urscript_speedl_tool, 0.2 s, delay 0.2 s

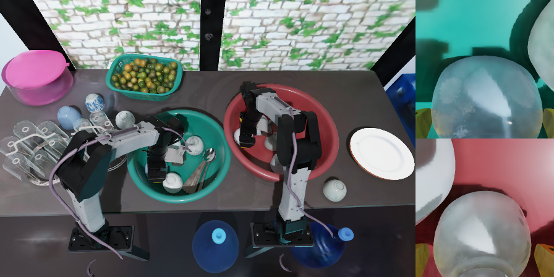R 170 857 524, -10 99 1, -7 0 -100, 87. L -179 855 377, -20 98 -3, 16 0 -99, 93. Camera 891, 2 86 50, 100 -2 0

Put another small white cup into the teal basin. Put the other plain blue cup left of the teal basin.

speedl(in_tool([0.000, 0.000, 0.000, 0.00, 0.00, 0.00]), a=5) # right
rq_move(125) # right
speedl(in_tool([0.000, 0.002, 0.001, -0.01, 0.00, 0.00]), a=5) # left
rq_move(96) # left
